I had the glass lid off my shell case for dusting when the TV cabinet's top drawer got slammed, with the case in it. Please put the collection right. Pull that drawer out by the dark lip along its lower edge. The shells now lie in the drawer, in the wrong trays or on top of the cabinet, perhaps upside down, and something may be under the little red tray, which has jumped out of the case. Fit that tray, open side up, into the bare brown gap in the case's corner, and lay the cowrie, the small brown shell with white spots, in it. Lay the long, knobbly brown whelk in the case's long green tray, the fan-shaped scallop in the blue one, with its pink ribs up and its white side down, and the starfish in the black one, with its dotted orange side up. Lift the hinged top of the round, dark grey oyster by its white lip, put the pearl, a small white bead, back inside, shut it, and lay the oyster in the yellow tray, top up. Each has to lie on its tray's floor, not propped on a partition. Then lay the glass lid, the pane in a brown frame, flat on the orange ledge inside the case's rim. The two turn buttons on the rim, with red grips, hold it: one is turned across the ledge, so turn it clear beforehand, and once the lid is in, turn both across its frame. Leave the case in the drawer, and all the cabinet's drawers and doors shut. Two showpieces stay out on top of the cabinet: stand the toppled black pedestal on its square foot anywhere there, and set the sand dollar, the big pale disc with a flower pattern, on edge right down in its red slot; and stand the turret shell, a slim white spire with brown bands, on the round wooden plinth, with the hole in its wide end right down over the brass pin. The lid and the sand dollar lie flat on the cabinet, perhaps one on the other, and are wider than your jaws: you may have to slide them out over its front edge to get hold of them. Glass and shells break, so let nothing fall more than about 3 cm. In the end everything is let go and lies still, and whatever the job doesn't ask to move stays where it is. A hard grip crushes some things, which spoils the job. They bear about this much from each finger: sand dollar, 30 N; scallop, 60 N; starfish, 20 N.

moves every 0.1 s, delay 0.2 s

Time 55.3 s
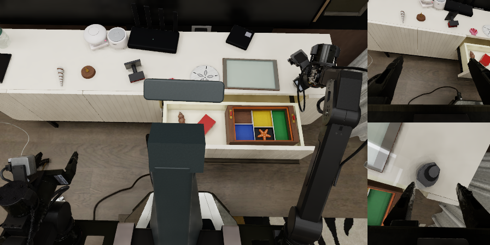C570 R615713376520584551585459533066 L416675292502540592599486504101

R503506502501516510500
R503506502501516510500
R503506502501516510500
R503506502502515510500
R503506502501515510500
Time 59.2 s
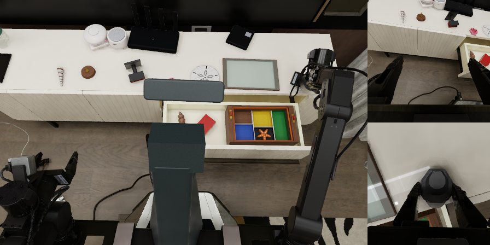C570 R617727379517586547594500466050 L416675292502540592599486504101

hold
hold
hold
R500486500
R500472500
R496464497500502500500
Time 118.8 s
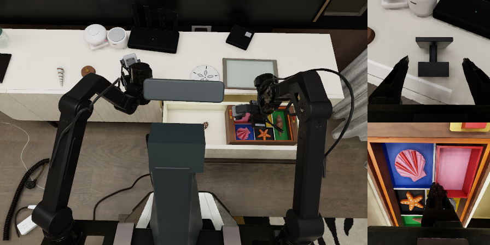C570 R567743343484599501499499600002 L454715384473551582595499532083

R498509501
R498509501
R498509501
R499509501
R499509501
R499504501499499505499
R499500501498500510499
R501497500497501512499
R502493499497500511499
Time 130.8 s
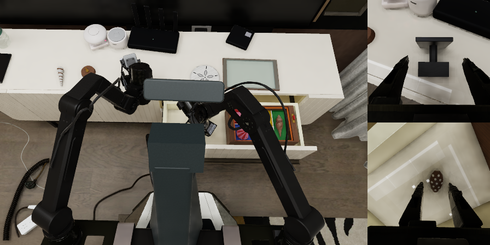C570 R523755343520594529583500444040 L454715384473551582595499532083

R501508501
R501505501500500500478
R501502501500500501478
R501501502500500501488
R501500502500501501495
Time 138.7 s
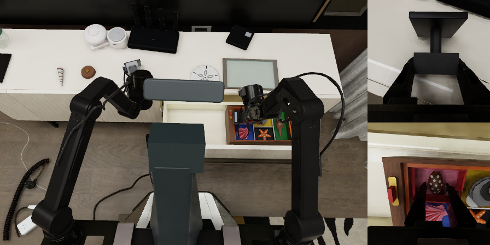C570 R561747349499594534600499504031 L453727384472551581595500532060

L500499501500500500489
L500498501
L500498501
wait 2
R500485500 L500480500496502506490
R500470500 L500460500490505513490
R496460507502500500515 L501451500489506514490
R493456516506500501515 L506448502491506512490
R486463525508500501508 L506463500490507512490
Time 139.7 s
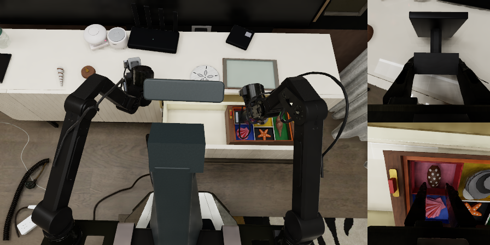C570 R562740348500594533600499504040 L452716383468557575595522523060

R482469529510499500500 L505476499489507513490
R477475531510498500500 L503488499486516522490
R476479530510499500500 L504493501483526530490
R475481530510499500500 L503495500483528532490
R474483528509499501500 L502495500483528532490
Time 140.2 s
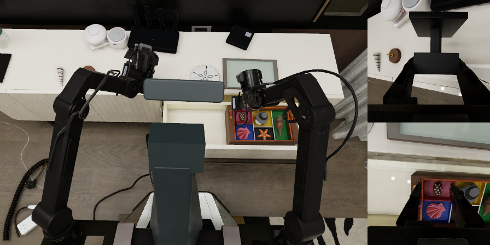C570 R555728361501589546600497505045 L453709383465561571581558491060

R473485527509499501500 L502496501483528532490
R473486526509499501500 L502496500483528532490
R471487525510500501500 L502496500483528532490
R470488525510500501500 L502496501483528532490
R468489524510500502500 L502496501483528532490
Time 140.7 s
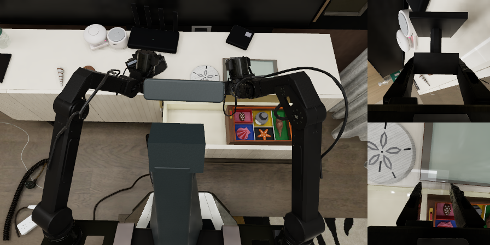C570 R545720374501581559600495505045 L453709383465561571514578439060

R468490523510500502500 L502496500483528532490
R467491522510501502500 L502496500483528532490
R468493519509501502500 L502496500485525529490
R475497512506500502500 L502496500491516518490
R479500508505501502500 L502498500494507509490
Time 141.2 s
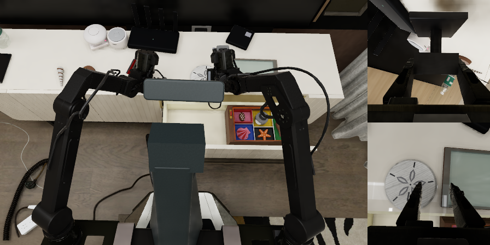C570 R532714386501569572600497502045 L453709383465561571438542433060

R482500508505501502500 L503500499494504506490
R482500508505501502500 L504500499495504505490
R485500506504501501500 L504501499496503504490
R487500505503500501500 L503501499497502503490
R491500503 L503499500
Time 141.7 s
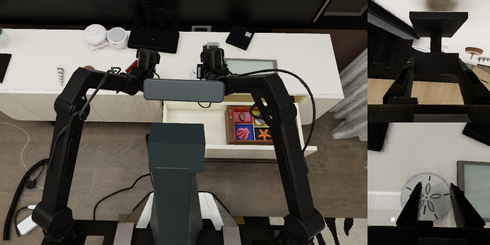C570 R525714390501563577600499500045 L454710383463564568428527436060

R495499501 L503502498494504505490
R497499501 L504504497490507510490
R498498500 L504502498493505508490
R498498500 L505502499493505507490
R498498500 L504505498489507509490
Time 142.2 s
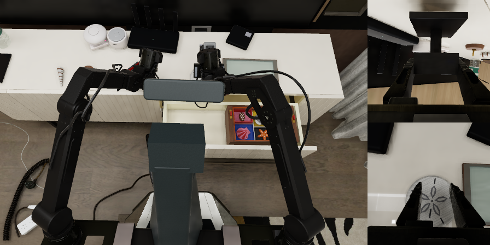C570 R523715391500562578600499500045 L454711382461566564422512439060

R499498500 L504503499492505506490
L503501500497502502490
L503499500
L502498500
L502497500
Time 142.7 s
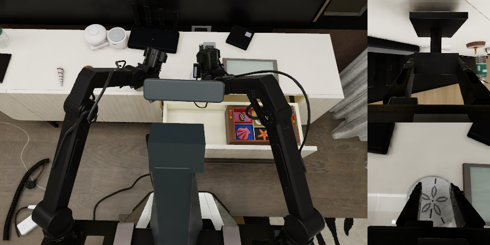C570 R523714391500562578600499500045 L454714381459569559417498444060

L502497500
L502498500
L501498500
hold
hold
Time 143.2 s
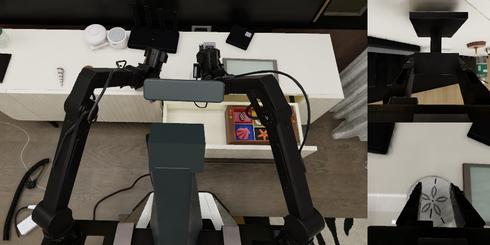C570 R523714391500562578600499500045 L455713381459569559417499444060

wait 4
L500503500
L500506501
L499507501
L499510500500500500490
L499512499
L499512498
L499513498
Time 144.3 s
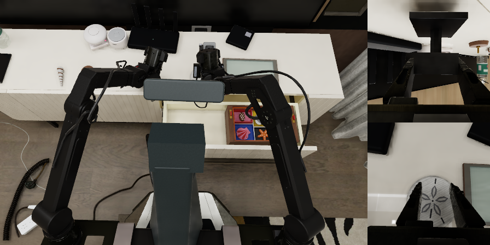C570 R523714391500562578600499500045 L456713382460568561417502444060

L498513499
L498512499
L498512498
L498513498
L498512499
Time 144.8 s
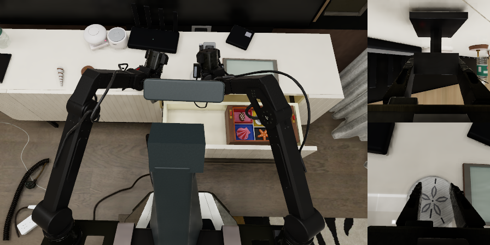C570 R523714391500562578600499500045 L456717382459568561417501444060

L497510499
L497508498
L498508498
L498508498
L498508497
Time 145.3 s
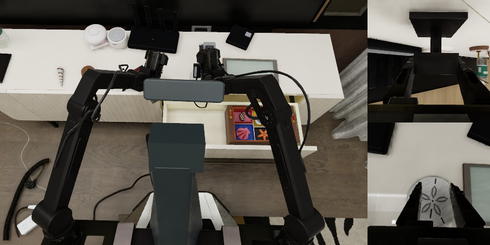C570 R523714391500562578600499500045 L456717382459567562417501444060

L498507498
L500500500500500500490
L500500500
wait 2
L500501499499500500529
L500501499499500500529
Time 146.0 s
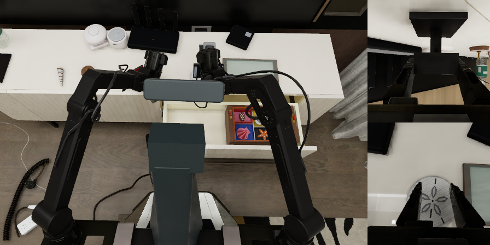C570 R523714391500562578600499500045 L456717383459567562418502443060

L500499500500500500519
L501496501
L501496501
L501498501
L501498501
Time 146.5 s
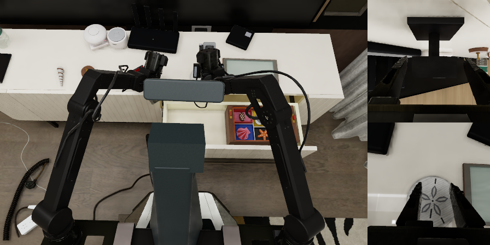C570 R523714391500562578600499500045 L455718382459568561417501444087

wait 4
R499508508
R498516516
R498523520
R500530519499501499500
R500530514
R499529510
R500526504
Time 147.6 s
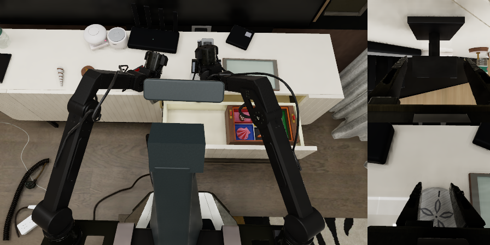C570 R521720400500560580600501499045 L455718382459568561417501444087

R501523500
R502519495
R501515493
R502511487
R502507482
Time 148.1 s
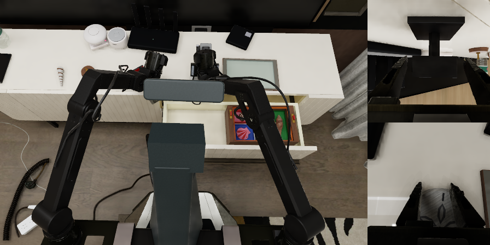C570 R521728400500560580600501499045 L455718382459568561417501444087

R502507476
R503508473497499498500
R501509471497499498500
R501509472497499499500
R500510478496498499500
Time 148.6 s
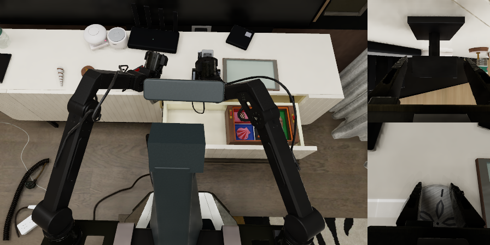C570 R522727393501558581600501498045 L455718382459568561417501444087

R500505489496498498500
R500500498496499498500
R500495502497499499500
R500490505
R500492504
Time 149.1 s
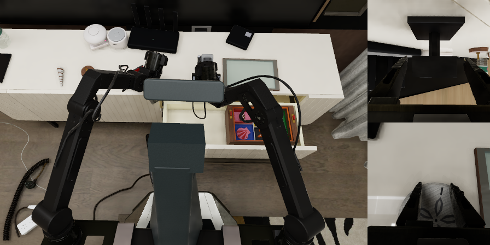C570 R522727389501561579600499499045 L455718382459568561417501444087

R500495503
R500497502
hold
hold
R509491503500500500540 L502487496
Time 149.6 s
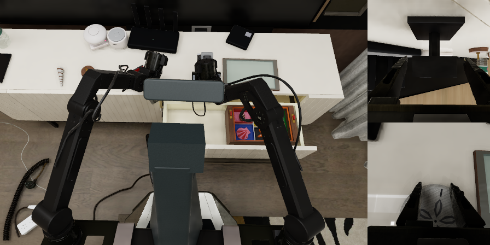C570 R522726390501562579600499500045 L455718382459568561417501444087

R519484505499500500540 L505473493
R530482508499501500531 L508463492
R539486511500502500512 L509460493
R542491511499502499500 L514469492502498496467
R542493510 L520478491503496493467
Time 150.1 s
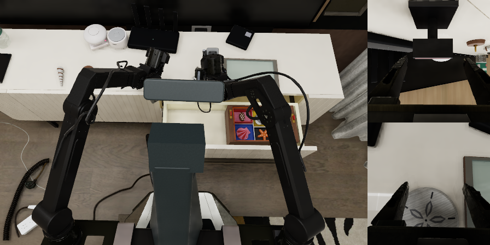C570 R531720392499563578600501500090 L458706379459568560418501443080

R541493510 L529492491504495489480
R541493509499502499500 L533504490505494486500
R541493509498502499500 L535510490504494486500
R541493509 L536513489503494486500
R541492510499502499500 L537512490504494486500
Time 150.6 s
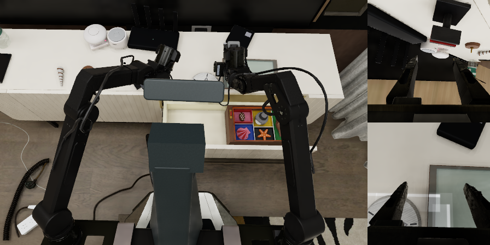C570 R547718395500565576600500500090 L469703374466571561427521435054

R542492510499502499500 L536511490504494486500
R541492510499501500500 L536511489504494485500
R541492510499502500500 L536511489505494485500
R528494507 L536510490505494485500
R513496504 L536511489504494485500
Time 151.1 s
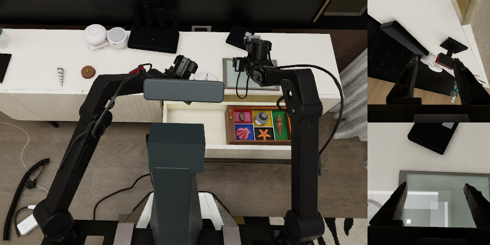C570 R565716399500567574600501499090 L486707369477574563445543429054

R503500501 L535513489504493485500
L536512489504493485500
L536511489504494485500
L537510489505494485500
L533510490504494486500
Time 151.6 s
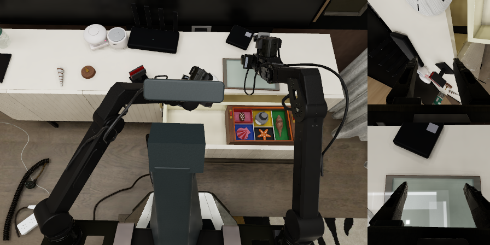C570 R569715400503567575600500497090 L504713363490574566471562427054

L528509491503495489500
L523507493503496491500
L514504496502498495500
L511503496501498496500
L511503497502497495500
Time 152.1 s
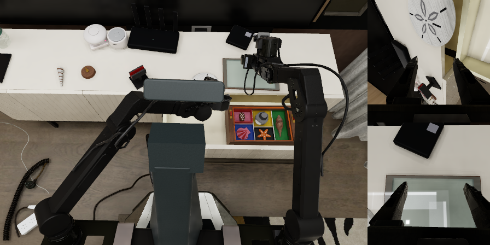C570 R569714400503567575600500497090 L514716360496572569486568428054

L512503496502498495500
L511504495501499496500
L509504496501499496500
L509503497501498496500
L509503496501498497500
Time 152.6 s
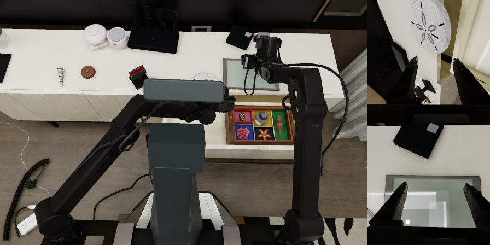C570 R569714400503567575600500497090 L518717359499571571494570429054

L509503496501499497500
L506503497
L502502499
hold
hold
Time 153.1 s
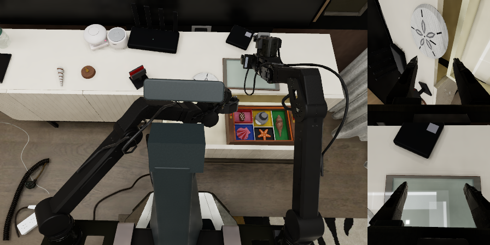C570 R569714400503567575600500497090 L521717358501570571498571430054

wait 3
L501508501502500500500
L502514502506500500500
L501520501507500501500
L499524500506500502500
L498523503506500502500
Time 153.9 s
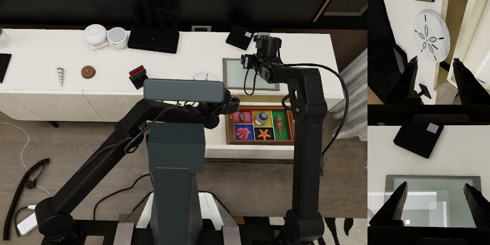C570 R569714400503567575600500497090 L523720359503565576501576435054

L498521504507499502500
L498514507507499501500
L498508509506500501500
L497503512506500501500
L497501513506499500500
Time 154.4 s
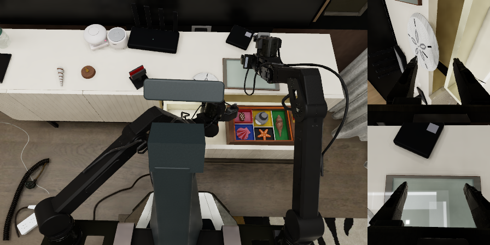C570 R569714400503567575600500497090 L523728361501555583499583445054

L498501513506499500500
L499501513506500500500
L498501514506500500500
L498501514506500501500
L498492510504500500500
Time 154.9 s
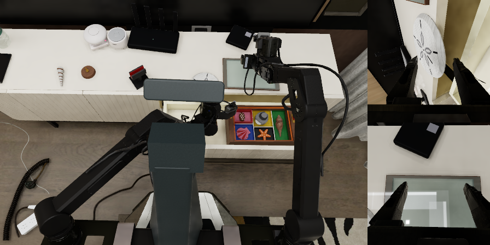C570 R569714400503567575600500497090 L523728367501547588499589453054

L498483505
L499476502
L499470504
L501479502501500500493
L501490500500500501493
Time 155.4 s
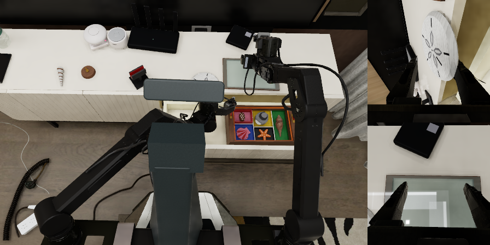C570 R569714400503567575600500497090 L522721370501543590501590457053

L500498500500500501486
L500499500500500501486
L500500500500500501486
L500500499500500501486
L500500499500500500486
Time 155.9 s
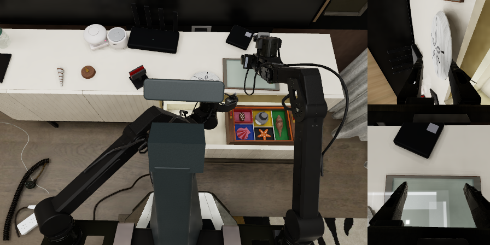C570 R569714400503567575600500497090 L522719370501543590500590457033

L500500500500500500486
L500499500500500500487
L500499500500500500489
L500499500500500500494
hold
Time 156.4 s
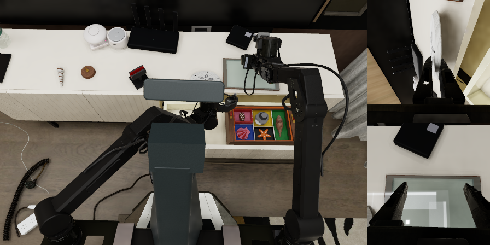C570 R569714400503567575600500497090 L522719370501542591500591457007

hold
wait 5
L500489500
L500478500
L496473498499501498500
L490467500499500494500
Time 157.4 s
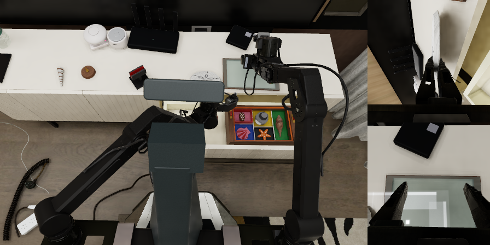C570 R569714400503567575600500497090 L522718369500544590498590456007

L478469501497499489500
L471475499495500486500
L466480497493501487500
L462484499493500488500
L462484498493500487500
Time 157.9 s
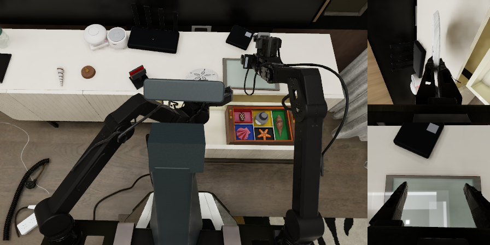C570 R569714400503567575600500497090 L512705367511552585514583447007

L464483497494500487500
L463482498494499487500
L464482498494499486500
L463483498494500487500
L463483498494500487500
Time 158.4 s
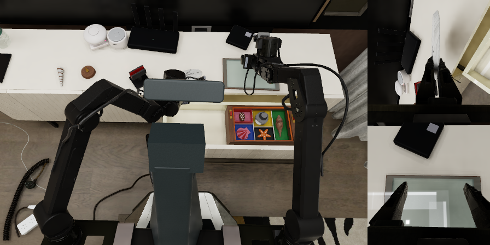C570 R569714400503567575600500497090 L498700365523559577529571436007

L462484499494499486500
L462484500494499486500
L461486501494499486500
L461486502494499486500
L461488503494498487500
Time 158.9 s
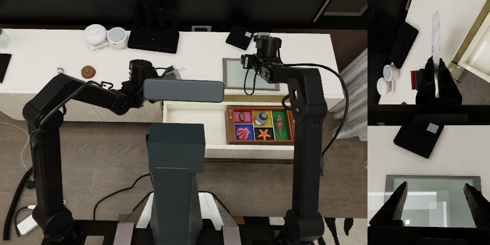C570 R569714400503567575600500497090 L480694364541563566544550425007

L461489503494498487500
L461490504494499487500
L460491505494499488500
L460492507495498488500
L460493507495498487500
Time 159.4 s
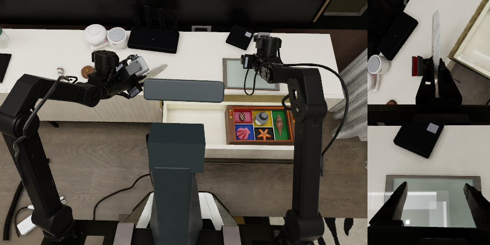C570 R569714400503567575600500497090 L465691364555561557552529420007

L462494508495498489500
L467494508497498491500
L475494508498499492500
L484496505499499496500
L487497505499499497500
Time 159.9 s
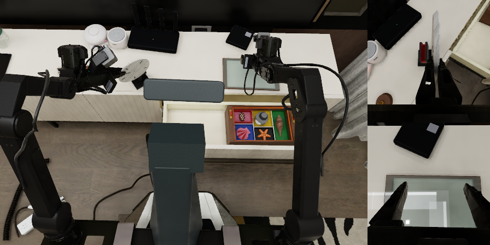C570 R569714400503567575600500497090 L450689366566555551556509418007

L488496504499500495500
L486497505499499496500
L488497504499499497500
L491496504500499497500
L491496504500499497500
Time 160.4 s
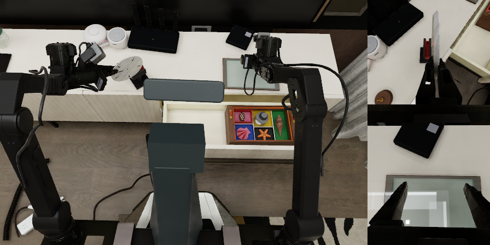C570 R569714400503567575600500497090 L445689367569553549557502418007

L490497504500500497500
L491497504500500497500
L493497504
L497497503
L498497502
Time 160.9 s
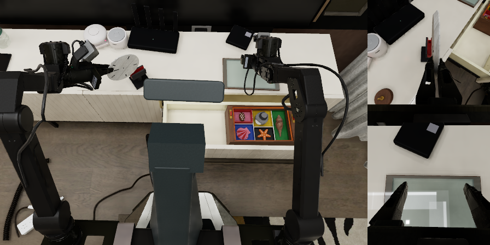C570 R569714400503567575600500497090 L442688368571551549557499418007

L499497502
L499497502
L499497502
L499498502
L499498501
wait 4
L505500508
L511500516500502500500
L515502518
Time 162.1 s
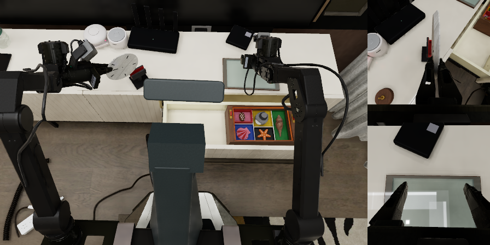C570 R569714400503567575600500497090 L442688369571550549558499418007

L516503517
L516504514
L516504511
L512507506
L508510503
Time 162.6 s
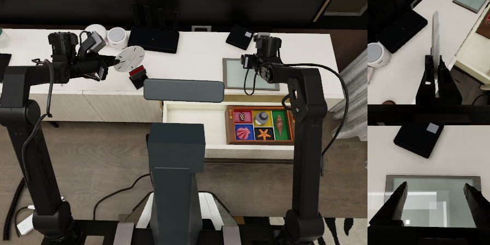C570 R569714400503567575600500497090 L448688377572550549556500417007

L503512501
L502512499
L502511498
L503511497
L503511497
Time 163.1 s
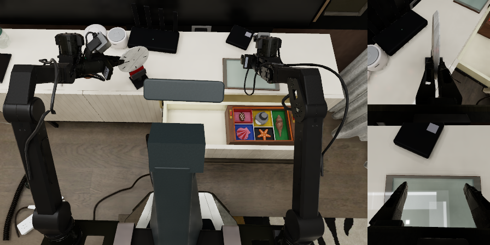C570 R569714400503567575600500497090 L450692378572549548556500417007

L502513497
L501514497
L501515496
L501513496
L502507497
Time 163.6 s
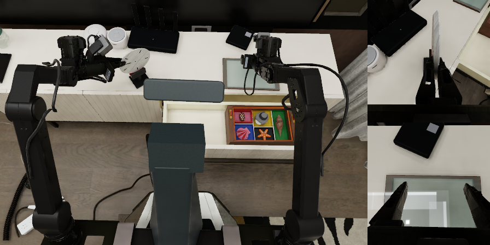C570 R569714400503567575600500497090 L450696377572550548556500417007

L502503498
L502502498
L502502498
L502502498
L501502499
